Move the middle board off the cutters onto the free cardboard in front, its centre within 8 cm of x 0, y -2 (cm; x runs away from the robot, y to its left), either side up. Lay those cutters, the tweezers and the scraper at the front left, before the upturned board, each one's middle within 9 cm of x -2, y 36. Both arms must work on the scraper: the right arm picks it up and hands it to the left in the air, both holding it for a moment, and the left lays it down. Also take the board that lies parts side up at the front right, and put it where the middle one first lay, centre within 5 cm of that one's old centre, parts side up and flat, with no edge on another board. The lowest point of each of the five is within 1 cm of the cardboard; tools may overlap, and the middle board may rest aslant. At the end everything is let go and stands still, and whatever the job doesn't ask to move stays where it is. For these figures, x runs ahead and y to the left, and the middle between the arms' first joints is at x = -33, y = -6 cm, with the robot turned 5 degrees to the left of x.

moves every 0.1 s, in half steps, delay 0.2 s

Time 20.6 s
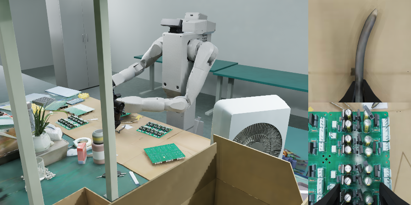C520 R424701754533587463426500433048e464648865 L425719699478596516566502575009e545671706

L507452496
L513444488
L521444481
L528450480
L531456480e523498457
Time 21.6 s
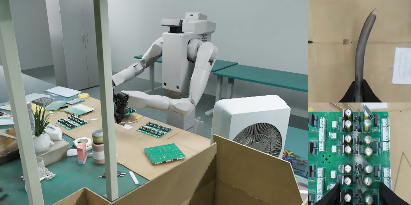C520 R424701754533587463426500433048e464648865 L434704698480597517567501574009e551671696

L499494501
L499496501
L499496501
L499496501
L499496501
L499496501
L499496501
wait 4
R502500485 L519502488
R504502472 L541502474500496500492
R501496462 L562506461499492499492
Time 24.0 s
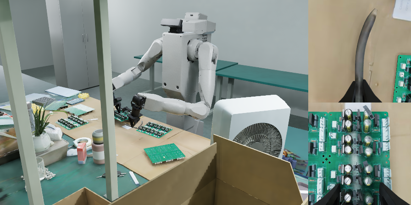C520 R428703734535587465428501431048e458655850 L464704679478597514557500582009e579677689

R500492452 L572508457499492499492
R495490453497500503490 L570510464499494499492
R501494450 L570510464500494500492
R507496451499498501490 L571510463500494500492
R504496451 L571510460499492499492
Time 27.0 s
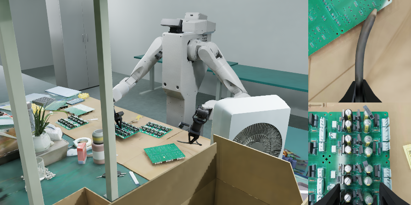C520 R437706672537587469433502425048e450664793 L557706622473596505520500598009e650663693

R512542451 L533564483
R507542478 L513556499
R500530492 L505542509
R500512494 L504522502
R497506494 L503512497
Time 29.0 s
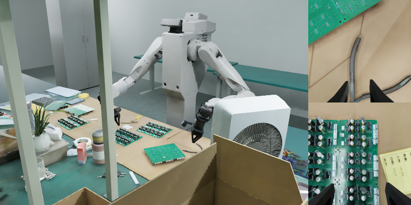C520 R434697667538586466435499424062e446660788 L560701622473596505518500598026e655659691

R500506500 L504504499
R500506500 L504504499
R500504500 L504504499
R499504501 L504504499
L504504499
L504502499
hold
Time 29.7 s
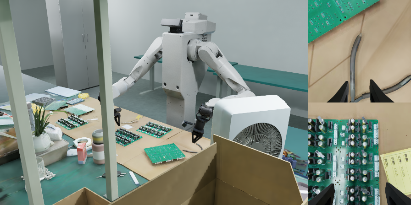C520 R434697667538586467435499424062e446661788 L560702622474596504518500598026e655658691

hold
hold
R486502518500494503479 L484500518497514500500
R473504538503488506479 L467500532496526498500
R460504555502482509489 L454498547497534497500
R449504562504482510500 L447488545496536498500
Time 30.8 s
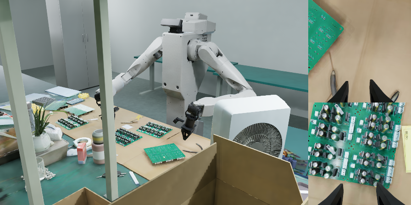C520 R422701685535591477452496412041e438654800 L547704639481598510554501584026e653654681

R453500561504482510500 L444486542494538500500e469486447
R454502563504480510500e468460542 L444486542494536500500e466484444
R456502561502480509500e468458545 L446482533493536498500
R447496561501482510500 L442480531493536498500
R443492559499482511500 L437484538494536500500
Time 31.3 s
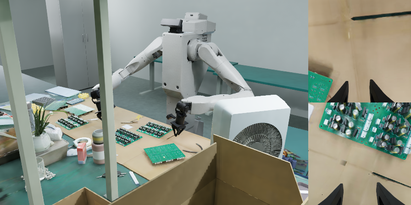C520 R413703699532594486469496405041e432647809 L535704652489599513579501562026e646653672

R449498560502482511500 L437486549496536501500e444500459
R454502560504482510500 L439488549496538501500e443494455
R456502561502480509500e481462539 L440484541494540500500
R456504561502480509500e481460541 L437480538494538500500
R450500564502482511500 L431482543496536501500e425502465
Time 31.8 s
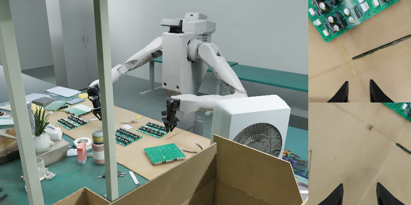C520 R401703713526596491485495401041e428640818 L523704665495599512594500533026e633655664

R446492559499482511500 L437490549496538498500e426494459
R450498561501482510500 L441492545494540497500e423492459
R454502563502482509500 L433486539493540498500
R456502561504480510500 L427482544494540505510
R457506563504480510500 L432486547495538507510e423494475
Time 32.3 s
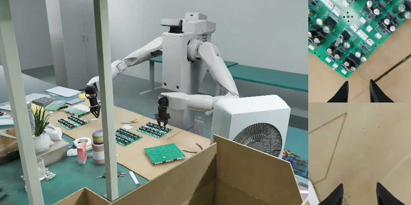C520 R390703727518598495502495400041e426633827 L510703677501600510600499502026e617655658

R458506564502482509500 L441494551496538504506e427484469
R458506564502482509500 L442494544496538504500e424482469
R457504566505482509500 L431486540495538507500
R459506562504482507500 L431486543495536507500
R475502536501490504500 L438494548495536507500e420486486
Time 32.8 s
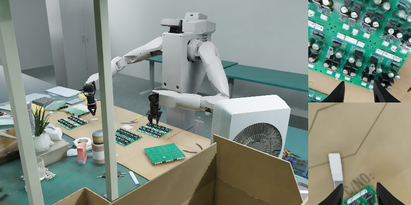C520 R379704741510600500520498402041e425628834 L497703689500600506595502469035e600655654

R492502518 L443498554496538504500e419478482
L440494546496538504500
Re493488501 L430486539495536507500
Re493486501 L434488546495536507500e415476493
R500496497 L443498554496538504500e414468491
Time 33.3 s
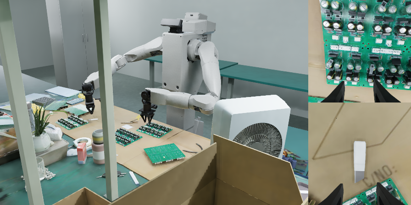C520 R376706747508600502524500403041e425625837 L483703701498600503581503441035e582652652

R490484495 L441496548496540504500
R492488497 L433488545495538507500
R497496500 L437488549495536507500
R500496497 L442496555496536504500e416470508
R500496497 L443498557496538504500e416468511
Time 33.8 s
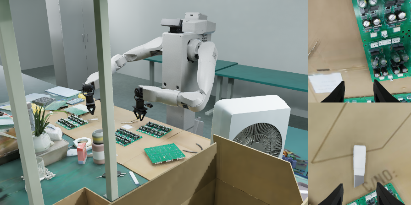C520 R376706747508600502525500403041e424624837 L470703713496600501558503418035e563648654

R500496497 L438492545494538505500
Re494486500 L452484524497522506500
R499496499e492484500 L466492525497518503500
R494492497 L469500525497520503500
R492490497 L469502528497522503500
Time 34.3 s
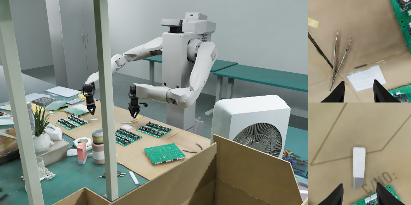C520 R378707747509600503525501403041e424623837 L460703724493600500535502406035e549645658

R496494498 L476494524500516503500
L478494517499512501500
L480496510499510501500
L481498509499510501500
L485496513499510501500
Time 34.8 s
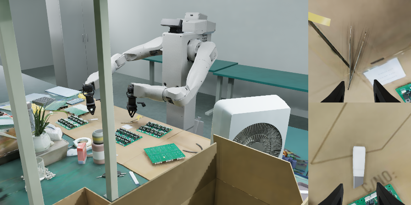C520 R377706747508600503525500403041e423622837 L454704729492600500523501403035e543644661

L487496512499510501500
L485498511499508501500
Re494488500 L485498511499508501500
Re493486498 L488498508499508501500
R494494500 L494496505
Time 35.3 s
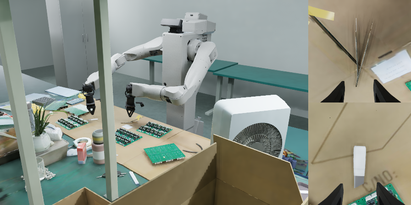C520 R377706747509600502524500403041e423622837 L451704732492600500516501401035e540643663

R492490497 L497496500
R496494498 L497496497
L497498497
L497498497
hold
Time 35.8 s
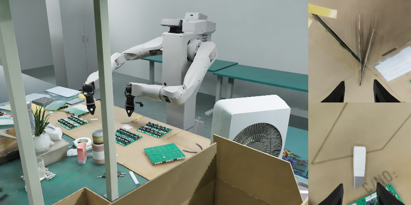C520 R377706747509600502525500403041e423620837 L451704733491600500514501401035e539643663

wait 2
R497520500 L502522496
R496538501500502500500 L506546495
R499556501 L509566495499502499500
R503564500501502499500 L514576498
R510558499 L511558501
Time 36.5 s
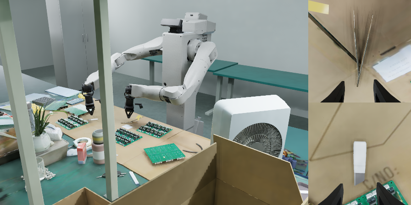C520 R374709747507600501523499403041e423621836 L450710731490599499513500401035e540644664

R510542499 L506534503e515526516
R506524497 L501518504e511520512
R501514499 L503512506
R501510501500500500460 L504508504501500499465
R503508500500500500460 L503504503500500500465
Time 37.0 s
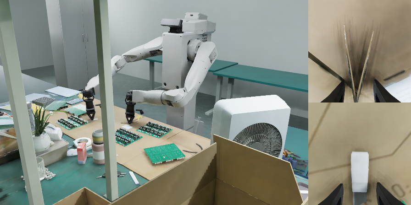C520 R375717747508600502523500403041e424625833 L451719730491600499513500401035e542649667

R506506500501500499473 L503504503500500500479
R504506499501500499494 L504504502
R504506499 L504504502
R503506500e496494498 L503504503
R504506499 L504504504
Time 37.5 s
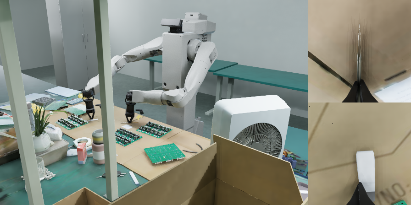C520 R375717747508600502522500403000e424625833 L451719731490600499512500401003e542649667

R504490502 L504492504
R504470502 L504478502
R504458502 L504466499
R503450503 L506462500
R506444497 L505458490
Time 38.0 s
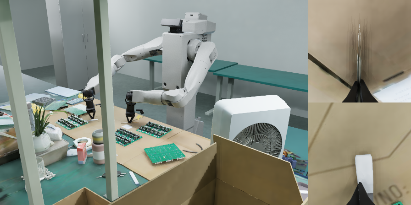C520 R377715747509600503523500403000e423623834 L453717731492600499512500401003e542648666

R514444495 L508458485
R522446494 L515460481
R523446496 L519462480
R519446497 L519462480
R516448497 L519464480
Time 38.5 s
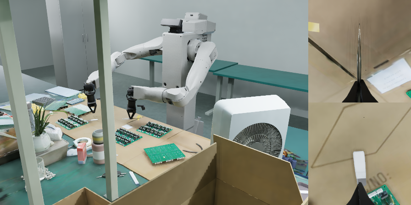C520 R381701746509600502522500403000e422617838 L455708728492600499512500401003e544645662

R509470498 L509478486
R503490500 L503490494
hold
R501504501
hold
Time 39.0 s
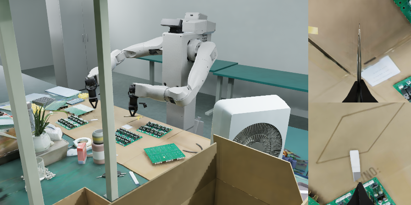C520 R383693744508600501523499403000e421614840 L458703726491600499512500401003e546643658

hold
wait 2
R493520501500496500540 L519500488500490500497
R486538502500494500540 L538502474500480500497
R480554502499492499533 L556504460501474499497
R486562496499490499513 L566510454500472497497
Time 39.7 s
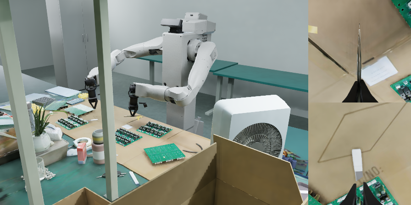C520 R380696746507600502523501403029e422615839 L460702724490599498518500402003e549643656

R487566498499490499500 L569510454500470497497
R489564499500490497500 L566506460501472499497
R493564498500492497500 L565504458500472500497
R494564497 L566506457500470500497
R504548496 L566508457500470500497
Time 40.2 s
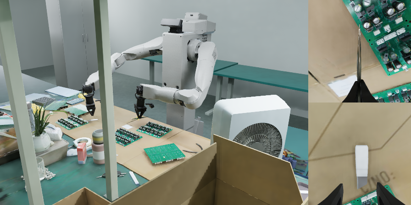C520 R375710746507600502530500405041e422621835 L475703714492600496542500409003e565645650

R507532496 L565508458501470499497
R504516496 L566506460501472499497
R503512497e495492494 L565506458500472500497e569486475
R503508497e493490495 L566506457499470499497e569482475
R500506500 L565504455499470499497
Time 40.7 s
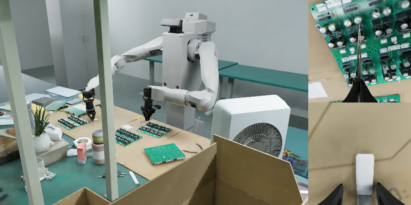C520 R376719746508600502531500405041e423625832 L490703705493600495565501424003e582645646

R500506500500500500460 L563502457500472500497
R499502499500500500460 L565504458500472500497
R503502494497500500473 L567508458501470499498
R505502490497500500481 L566506460500470500497
R505502490497500500481e493490495 L566504460500470500497
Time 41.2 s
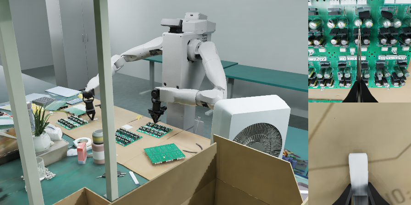C520 R375719747507600504532501405019e422623831 L505704694495600493582500443003e599641642

R505502493497500500481e493488495 L566506460500472500497e571470490
R507504493 L566506460500472500497e570466491
R504502496 L565504455500470500497
R503486497 L563502457500470500497
R503470497 L565504458500470500497
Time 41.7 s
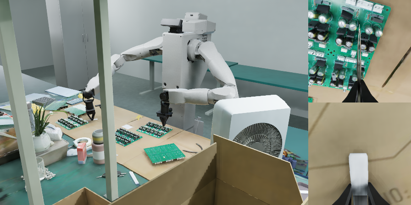C520 R375719746507600503532501405019e421622831 L519704685497600491594500465003e617635641

R506456497 L569506463501472499497
R500448500 L567504461500472497497
R503440497 L566504460499470499497
R510436493 L563504459500470500497
R517436492e492464518 L569504460500470500497
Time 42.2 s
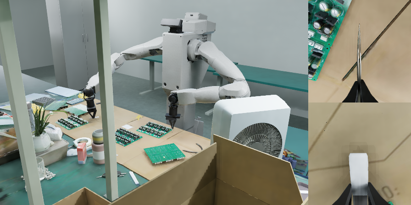C520 R378711746509600503531500405019e421618834 L534705675499600491600500491003e633627642

R519436494e493464517 L570504458499470499497
R513434494 L569504460500470497497
R512436492 L566504460501472499497
R507462496 L565504458500472500497
R500484497 L569504457499470499497
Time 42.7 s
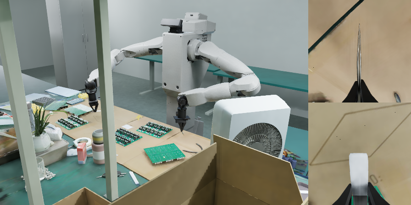C520 R384697744509600503531500405019e420612838 L549705665501600492599500516003e648617645

R497496500 L570504458499470499497
L567502458499470499497
L569502457499470499497
L567502458499470499497
L569504457499470499497
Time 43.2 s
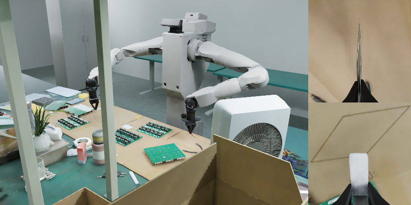C520 R384695743508600502532499405019e420611839 L563705657502600493591501541003e660606649

L569504457499470499497
L566512457499470499497
L565520458499468499497
L548542470499480499497
L532560482499492499497
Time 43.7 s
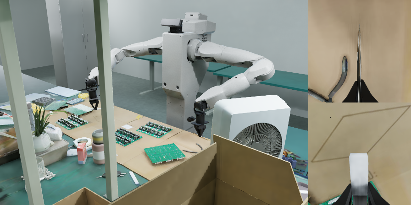C520 R384695743508600502532499405019e420611839 L578707647504600494577501564003e667598652

L512552495
L501538507
L497520503
L497512500
Re494490497 L501508501500502500527
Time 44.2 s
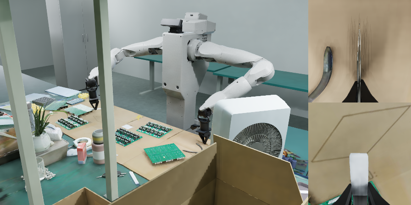C520 R384695743508600502532499405019e420611839 L582717644506600494574500568003e667599653

Re494490497 L501504501500502500527
R496494496 L500500500500502500521
R495490494
L501480501
L501460501
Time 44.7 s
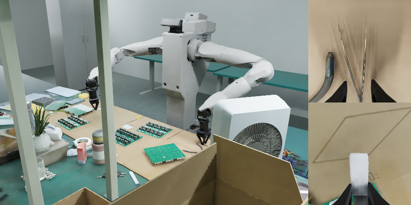C520 R384695744508600503532500405019e419610838 L581718644505600494574500567030e667599653

L496450501
L486452496
L483462499
L489478502
L491482502
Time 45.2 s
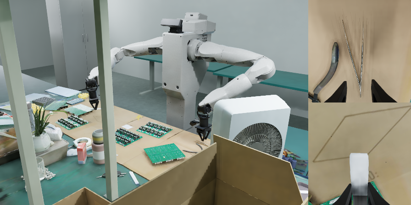C520 R384695744508600503532500405019e419609838 L580709645506600494575499567030e668596653

L491484502
L490484501
L489484499
L490486501
L489486502
